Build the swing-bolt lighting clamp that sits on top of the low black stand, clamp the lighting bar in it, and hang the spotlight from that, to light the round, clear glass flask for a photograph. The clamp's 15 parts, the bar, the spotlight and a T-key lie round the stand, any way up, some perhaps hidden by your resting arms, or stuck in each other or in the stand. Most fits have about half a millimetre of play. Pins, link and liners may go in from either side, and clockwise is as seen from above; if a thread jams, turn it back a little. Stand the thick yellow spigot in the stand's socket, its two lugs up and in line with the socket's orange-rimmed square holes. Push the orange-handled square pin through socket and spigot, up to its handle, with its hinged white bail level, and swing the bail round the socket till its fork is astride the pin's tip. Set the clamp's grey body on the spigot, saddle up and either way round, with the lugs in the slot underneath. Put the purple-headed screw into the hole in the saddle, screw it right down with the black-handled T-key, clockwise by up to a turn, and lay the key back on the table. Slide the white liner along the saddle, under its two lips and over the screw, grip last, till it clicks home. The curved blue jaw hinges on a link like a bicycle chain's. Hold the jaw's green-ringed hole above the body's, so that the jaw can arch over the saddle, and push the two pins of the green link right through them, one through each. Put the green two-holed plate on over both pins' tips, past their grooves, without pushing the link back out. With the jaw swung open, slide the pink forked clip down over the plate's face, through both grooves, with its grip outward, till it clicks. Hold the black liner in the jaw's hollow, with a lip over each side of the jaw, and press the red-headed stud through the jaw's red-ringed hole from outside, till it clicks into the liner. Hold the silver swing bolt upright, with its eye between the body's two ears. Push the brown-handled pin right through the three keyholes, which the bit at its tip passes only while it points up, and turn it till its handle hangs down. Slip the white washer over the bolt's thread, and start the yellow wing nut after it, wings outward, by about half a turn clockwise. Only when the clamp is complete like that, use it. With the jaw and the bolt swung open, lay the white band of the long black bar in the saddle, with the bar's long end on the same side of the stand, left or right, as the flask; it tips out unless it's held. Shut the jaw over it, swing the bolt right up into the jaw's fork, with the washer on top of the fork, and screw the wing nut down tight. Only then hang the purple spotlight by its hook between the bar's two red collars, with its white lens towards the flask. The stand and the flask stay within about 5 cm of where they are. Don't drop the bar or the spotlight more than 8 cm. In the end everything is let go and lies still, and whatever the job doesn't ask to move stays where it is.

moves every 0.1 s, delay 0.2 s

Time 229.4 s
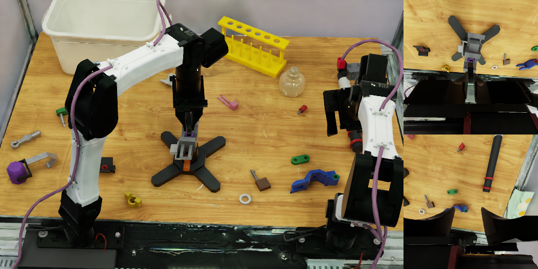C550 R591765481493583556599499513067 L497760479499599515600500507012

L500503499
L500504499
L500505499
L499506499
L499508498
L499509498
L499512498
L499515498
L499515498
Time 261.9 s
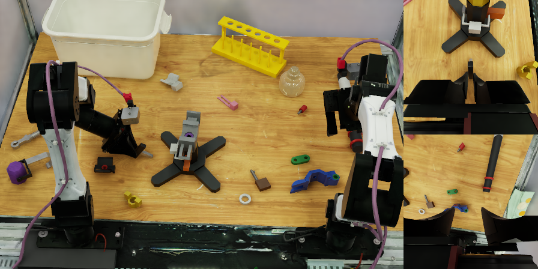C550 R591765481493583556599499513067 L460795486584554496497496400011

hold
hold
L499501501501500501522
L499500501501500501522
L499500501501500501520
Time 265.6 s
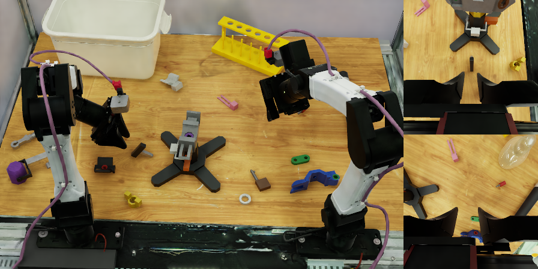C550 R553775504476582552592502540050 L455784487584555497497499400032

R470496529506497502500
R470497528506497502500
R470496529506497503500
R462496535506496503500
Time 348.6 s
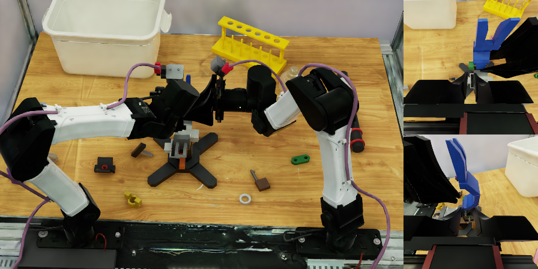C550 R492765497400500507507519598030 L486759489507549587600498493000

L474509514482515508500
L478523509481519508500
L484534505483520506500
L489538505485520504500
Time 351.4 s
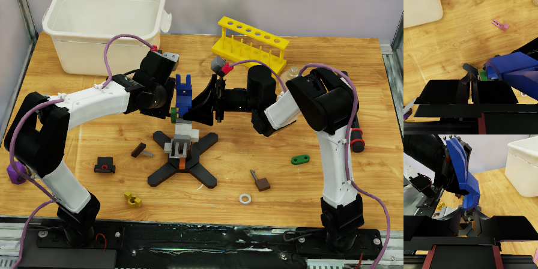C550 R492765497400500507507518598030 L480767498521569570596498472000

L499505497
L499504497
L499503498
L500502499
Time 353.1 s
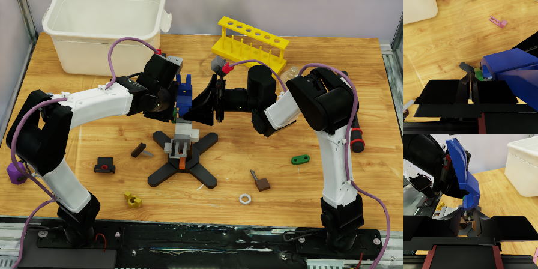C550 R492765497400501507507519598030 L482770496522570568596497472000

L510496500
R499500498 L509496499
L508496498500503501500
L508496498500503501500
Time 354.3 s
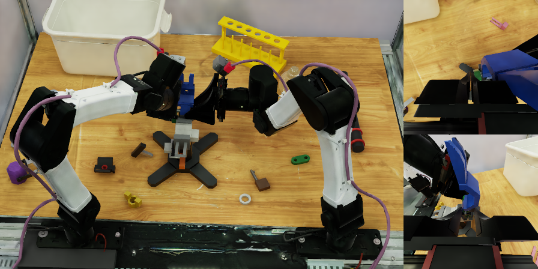C550 R493765498400500508508518598030 L484769497519570569597499475000

L504498500
L505498500
L505498500
R499500500500499499490 L504498500
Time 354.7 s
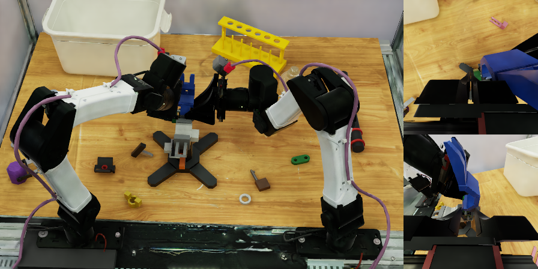C550 R493765497400500508508518598030 L484769497519571568597500474000

R499500500499499498490 L504498500
R500500501 L504498500
R500500502499500497490 L505498500
R500500502498500496490 L505498500
R501500502498500496490 L506498500
R501500502498499496490 L507498500
R500500502498500497490 L508498500
R500500502498500498490 L508498499
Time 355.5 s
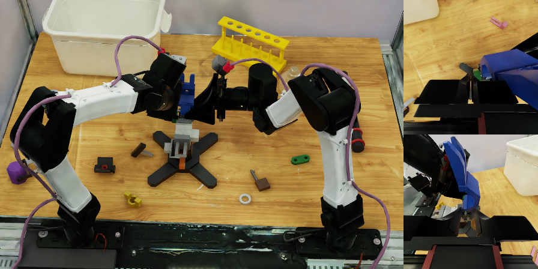C550 R493765497400502507508518598030 L484769497519571568597500474000

L509498499
L509498500501502498500
L509498500501502498500
L509498500501502497500
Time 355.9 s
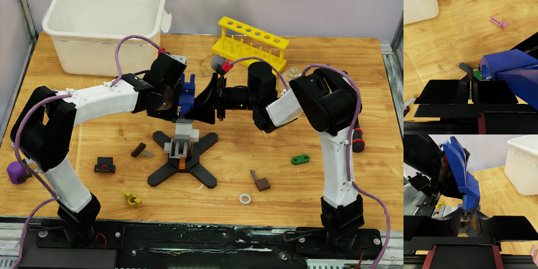C550 R493765497400503507507519598030 L484769497518571568597500474000

L509498500501502497500
L509498500501502497500
L509498500501502497500
L509498500501502497500
L509498500501502497500
R500500502499500499514 L509498500501502497500
R500500502499500499507 L509498500501502497500
R500500502499500499507 L509498500501502497500
R502498503 L508498500501501497500
R503498503 L508498500501501497500
R503498502 L508498500501501497500
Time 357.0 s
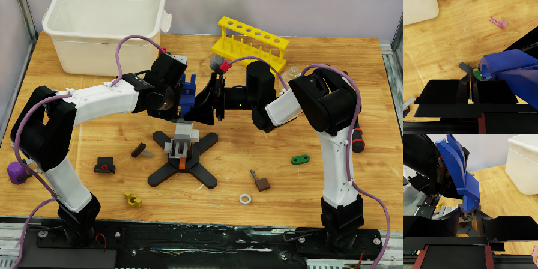C550 R493766497400505507507520598037 L484769497518571568596501473000

R502498502 L508499500500501497500
R502498501 L508499500500502497500
L508498500500502497500
L508499500500502497500
L508499500501502497500
L508498500501501497500
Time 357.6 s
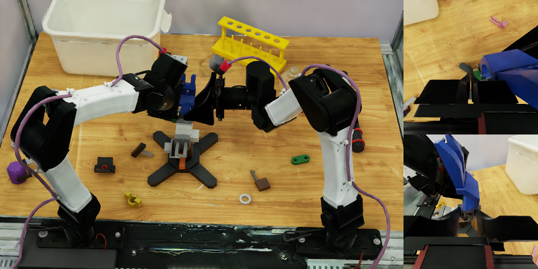C550 R493766497400505507507520598037 L484769497518571568596501473000

L508499500501501497500
L508499500500501497500
L508499500500501497500
L508499500500501497500
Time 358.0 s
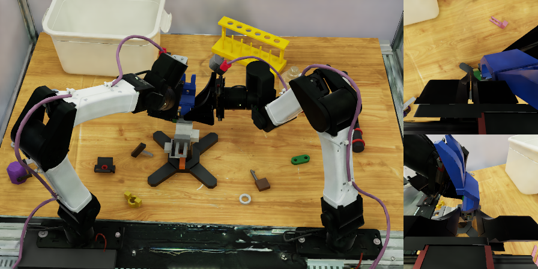C550 R493765497400505507507520598037 L484769497518571568596501473000

L508499500500501497500
L507499500500501497500
L507499500500501497500
L507499500500501497500
L507499500500501497500
L498499501
L492500502500500499500
L490500502
L488500502500503497500
L485500502500505494500
L486499502499508489500
L487499502500510486500
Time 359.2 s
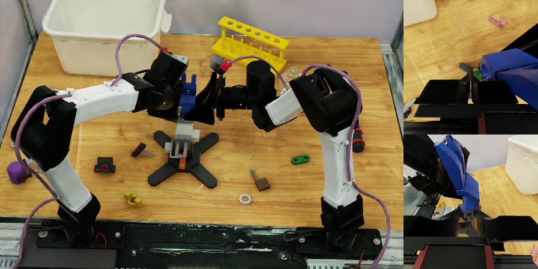C550 R493765497400505506507520598037 L484769496523572566595499468000

L488497505501510483500
L489497506501511483500
L490496506501511482500
L492495506502512482500
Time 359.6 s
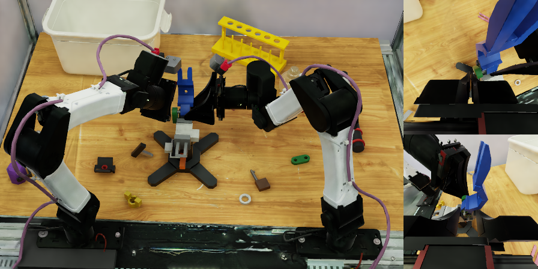C550 R493765497400505506507520598037 L483770495542570558588484456000

L492496504502512482500
L493495503502513481500
L493495503501513481500
L493497503501513481500
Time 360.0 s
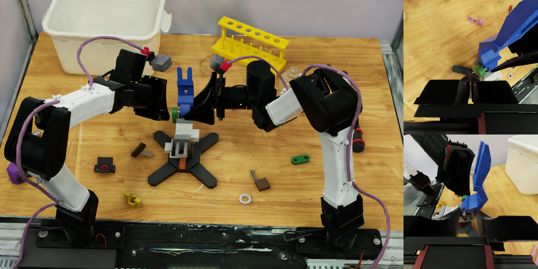C550 R493765497400505506507520598037 L482769496561562550577468445000

L496501502500509486500
L499504499500506491500
L501504498500502495500
L498504500
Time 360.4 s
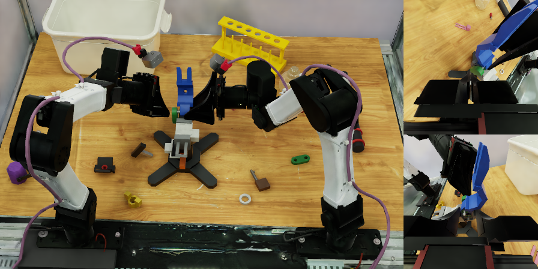C550 R493765498400504507507519598037 L483767496577550540562456436000

L495506501500497499500
L492508502499496500500
L492508502499496500500
L492508502499496500500
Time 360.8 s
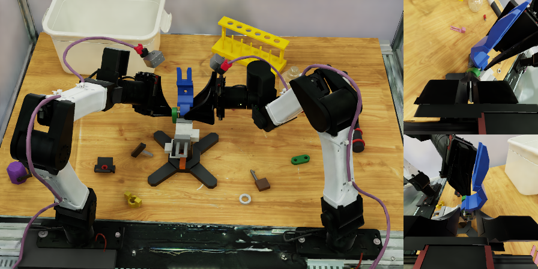C550 R493765498400504507507519598037 L484766496578548540561456434000

L492508502499496500500
L493507501498496500500
L494504502498496500500
L494501503499496500500
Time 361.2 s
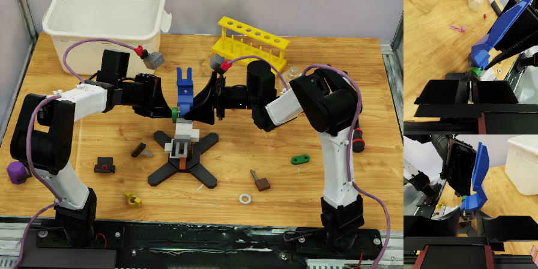C550 R493765498400504507507519598037 L484768496578548539561455434000

L495500503499497500500
L496501503
L498500502
hold
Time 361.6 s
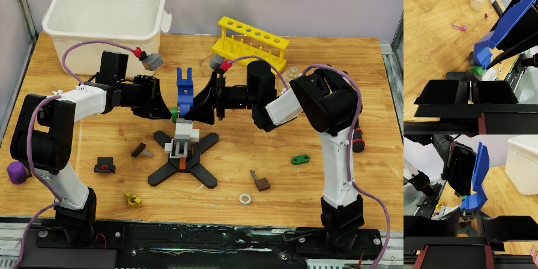C550 R493765497400504507507519598037 L483768496578548540562455436000

hold
hold
R499501500500500500463
R500501500500500500463
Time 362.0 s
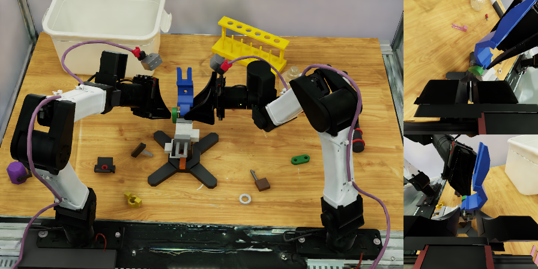C550 R493765497400504507507519598037 L483768496578548540562454436000

R500501500500500500466
R500501500500500500466
R500501500500500500466
hold
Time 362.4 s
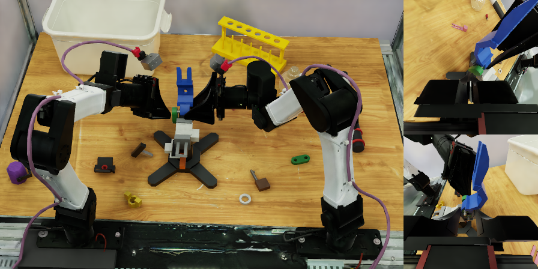C550 R493765497400504507507519598034 L483768496577548541562455436000

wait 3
L503501499
L505502499
L506502499
L509501498
L511500499
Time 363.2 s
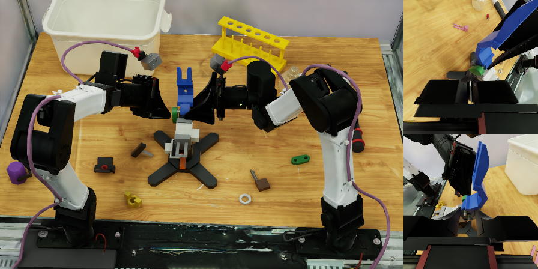C550 R493765497400504507507519598034 L483769497577549542563455437000

L512500499
L509499500
L507498501
L506497501
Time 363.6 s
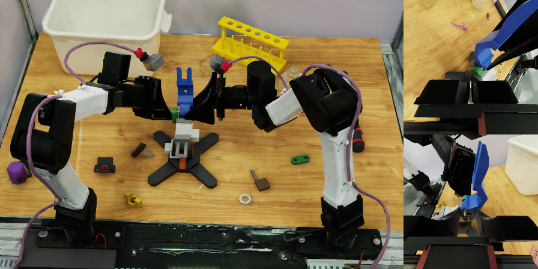C550 R493765497400504507507519598034 L484769496576550541563454438000

L506497501
L506497501
L506497501
L505497501
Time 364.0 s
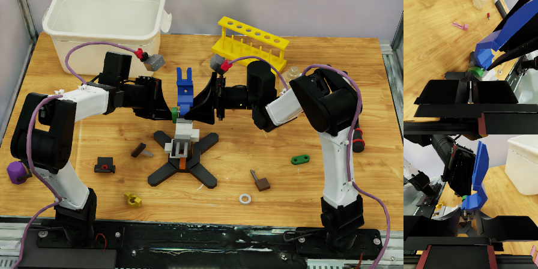C550 R493765497400504507507519598034 L484769496576550541564454438000

L505497500
L505497500
L504497499
L504497499
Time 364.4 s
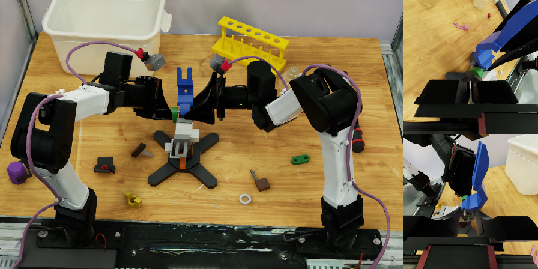C550 R493765497400504507507519598034 L485770497575550542564455438000

L504497499
L503497499
L504499496500502498500
L505500493499503498500
L505501491498503498500
L505500491498503498500
L506499490498503498500
L506501491498503498500
L506502491498503498500
L507501492498503498500
L507501492498503498500
L507500492499504498500
L508499492499504498500
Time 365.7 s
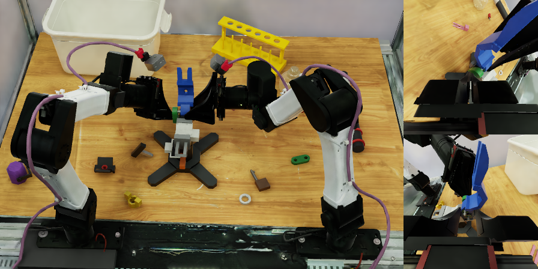C550 R493765498400504507507519598034 L485770497575551542565455439000

L508499491499504498500
L508500491499504498500
L508500491499504498500
L508500491498504498500
L508500491498504498500
L508500491498504497500
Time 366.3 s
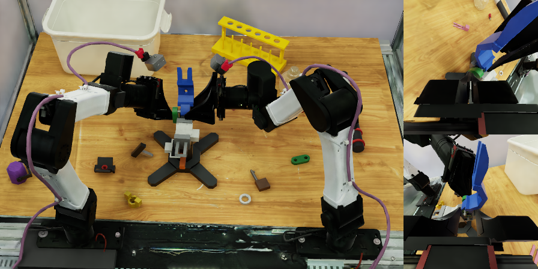C550 R493765498400504507507519598034 L485770497575551543565455439000

L508499491498504497500
L508499491498504497500
L508500491498504497500
L508500491499504497500
R499500500500500500514 L508500491499504497500
L508499491499504497500
L508499490498504498500
R500499501500500500492 L503502491497503499500
R500499501500500500490 L500504491497503499500
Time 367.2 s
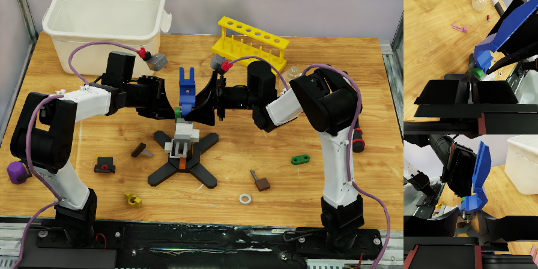C550 R493765498400504507508519598046 L487769497576549542564456437000

R500499501500500500493 L500503492497503499500
L501503492497503499500
L500503492497502499500
L500503492497502499500
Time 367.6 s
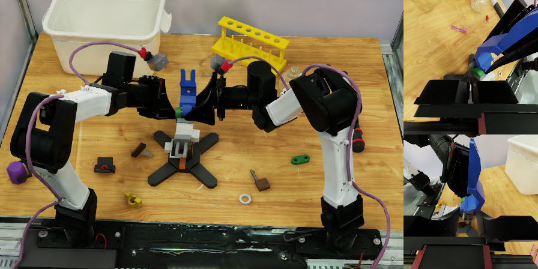C550 R493765497400504506507519598038 L487769497576549542564456437000

L500503492497502500500
L501501493497502499500
L501499495498502499500
L502498495
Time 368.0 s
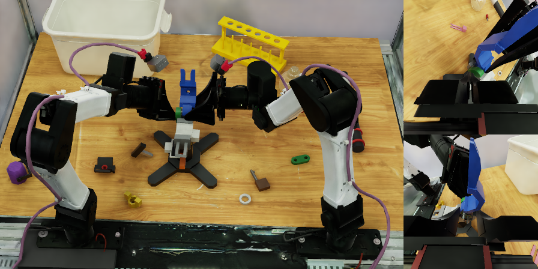C550 R493765498400504506507519598038 L487769496576549542563455437000

L502496496499502499500
L503495497500502498500
L503494497500503498500
L503492498501503498500
L504491498501503497500
L504490499502503497500
L504490499502503497500
L504490499502503497500
L504490499502503497500
L504490499502503497500
L504490499502503497500
L504490499502503497500
L504490499502503497500
L504490499502503497500
R500499500500500500461 L504490499502503497500
R500499500500500500461 L504490499502503497500
R500499501500501500469 L504490499502503497500
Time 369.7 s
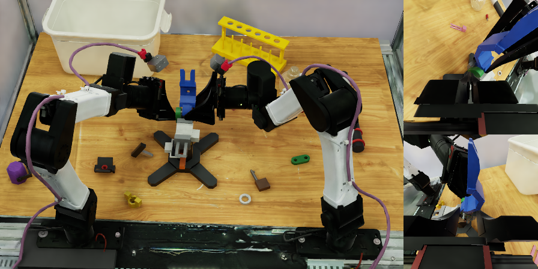C550 R493765497400504506507520598031 L487769496577549542563455437000

R500499500500501500469 L504490499502503497500
R500500500500501500469 L504490499502503497500
L504490499502503497500
L504490499502503497500
R499500501 L504490499502503497500
R497500500 L504490499502503497500
R495500501 L504490499502503497500
R494500501 L504490499502503497500
R495500501 L504490499502503497500
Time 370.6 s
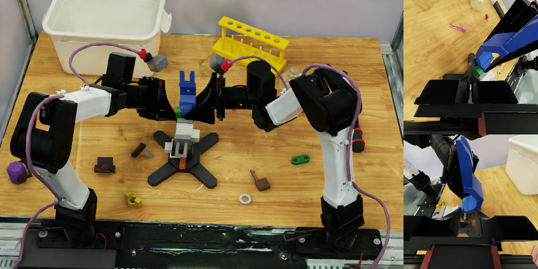C550 R493765497400505506507520598031 L487769496577549542563455437000

R496500501 L504490499502503497500
R497500501 L504490499502503497500
R497500501 L504490499502502497500
R497500501 L504490499502503497500
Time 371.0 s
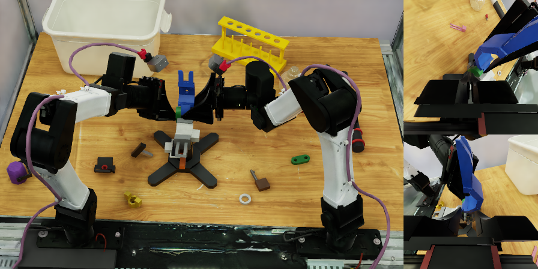C550 R492765497400505507508520598031 L487769496577549541563455437000

R498500501 L504490499502503497500
R498500500 L504490499502503497500
L504490499502503497500
L504490499502503497500
L505490499502503497500
R499500500500500500540 L505490499502503497500
R499500500500500500540 L505490499502503497500
R499500500500500500540 L505490499502503497500
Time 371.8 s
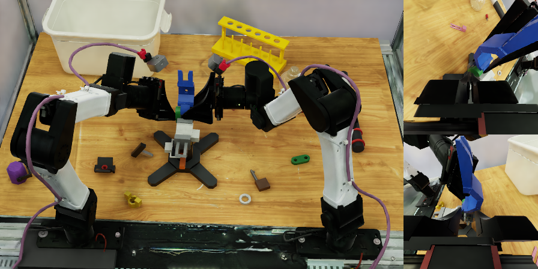C550 R492765498400505507508520598032 L487769496577549541563454437000

R502503497499498499520 L504490500502502498500
R504504496498498499516 L504490500502502498500
R503505496498498499511 L504491500502502498500
R503504496498498499500 L504490500502502498500
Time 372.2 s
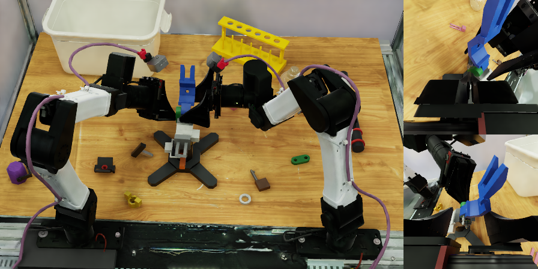C550 R491764499400504509510518598086 L487769496577549541563454437000

R503504495498497499500 L504490500502502498500
R502504495498497499500 L504491500502502498500
R502504495498497499500 L504490500502502498500
R501504495 L504490500502502498500
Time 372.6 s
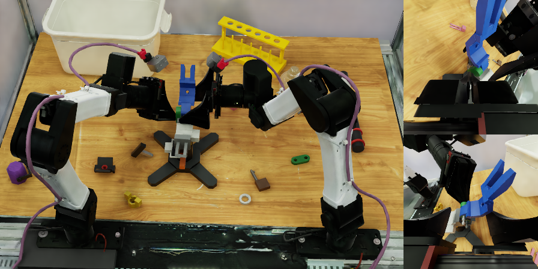C550 R491764499400504508509518598087 L487769496577549541563454437000

R503504499 L504490500502502498500
R504504503499500499500 L504490500502502498500
R505504506 L504490500502502498500
R504503508 L504490500502502498500
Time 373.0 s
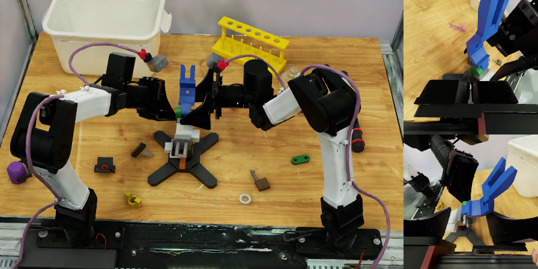C550 R491764498400504506506519598087 L487769496577549541563454437000

R504501511 L504490500502502498500
R504499513 L504490500502502498500
R507497513 L504490500502502498500
R509495512502502501500 L504490500502502498500
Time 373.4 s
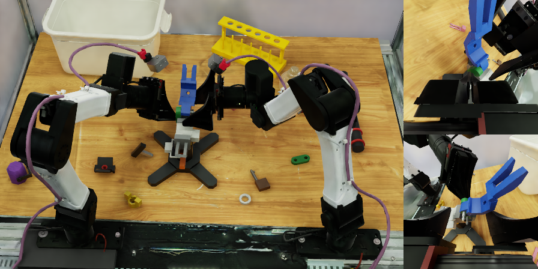C550 R493767498400506505506522597087 L487769496577549541563454437000

R512494510503502501500 L504490500502502498500
R514493508503502501500 L504490500502502498500
R517494506503502501500 L504490500502502498500
R518494503503502501500 L504490500502502498500
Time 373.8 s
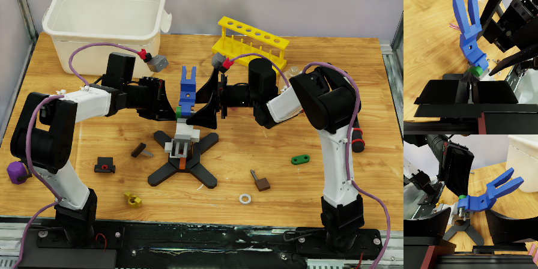C550 R495767500400506505506522597087 L487769496577549541563454437000

R517493502503502501500 L504490500502502498500
R515491500504502501500 L504490500502502498500
R512486501506502502500 L504490500502502498500
R511484500507502502500 L504490500502502498500
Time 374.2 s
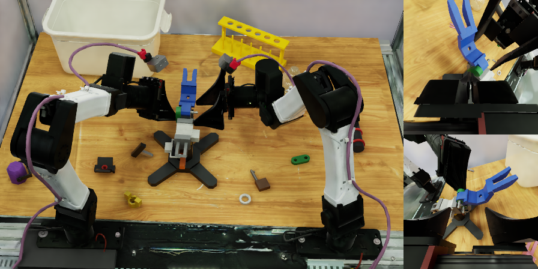C550 R500769500400507505506525597087 L487769496577549541563454437000

R511484501507502502500 L504490500502502498500
R512485501507502502500 L504490500502502498500
R510485502507502502500 L504490500502502498500
R507486503507503502500 L504490500502502498500
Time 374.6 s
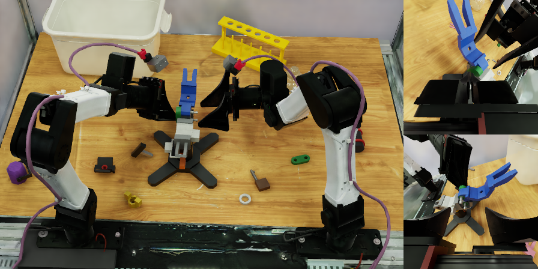C550 R503769499400507504506526597087 L487769496577549541563454437000

R504485503507503502500 L504490500502502498500
R503485504507503502500 L504490500502502498500
R503485504507503502500 L504490500502502498500
R502485505507503502500 L504490500502502498500
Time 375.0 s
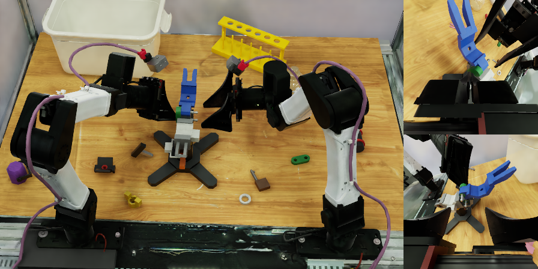C550 R504769498400507504506526596087 L487769496577549541563454437000

R502487505507503502500 L504490500502502498500
R502491505505502501500 L504490500502502498500
R501498504 L504490500502502498500
R501502503 L504490500502502498500
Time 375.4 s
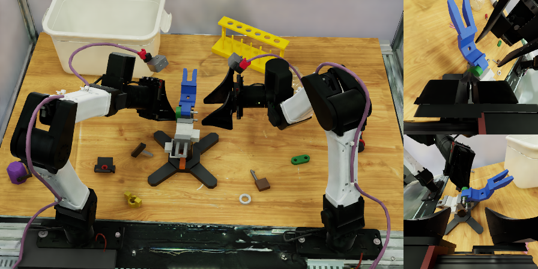C550 R504765498400504505505520598087 L487769496577549541563454437000

R500503502 L504490500502502498500
R500503501 L504490500502502498500
R500503500 L504490500502502498500
R500502500 L504490500502502498500
